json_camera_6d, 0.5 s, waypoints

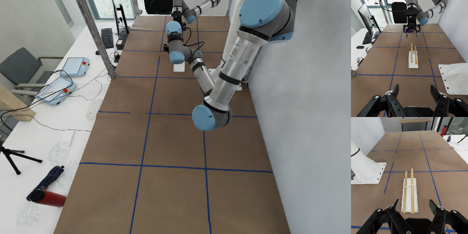R 18 -714 1445, 1 94 35, -100 -2 7, 87. L 1 -442 1121, 5 -1 100, 100 3 -5, 87. Camera 1010, -2 -57 -82
{"right": {"position": [0.018, -0.714, 1.445], "rotation": [-0.076, 0.347, -0.935, -0.997, -0.020, 0.074], "gripper": 0.087}, "left": {"position": [0.001, -0.442, 1.121], "rotation": [0.034, -0.999, -0.011, 0.998, 0.035, -0.046], "gripper": 0.087}}

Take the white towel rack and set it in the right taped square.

{"right": {"position": [0.017, -0.743, 1.427], "rotation": [-0.076, 0.347, -0.935, -0.997, -0.020, 0.074], "gripper": 0.087}, "left": {"position": [0.001, -0.442, 1.121], "rotation": [0.034, -0.999, -0.009, 0.998, 0.035, -0.046], "gripper": 0.088}}
